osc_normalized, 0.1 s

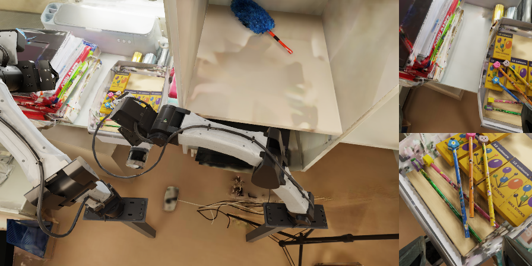R 215 227 218, 56 47 -69, 71 -69 11, 67. L 239 454 384, 69 10 -71, 14 -99 0, 98. Camera -161 29 825, 50 0 -87, 3 -100 2

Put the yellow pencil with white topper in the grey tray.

done
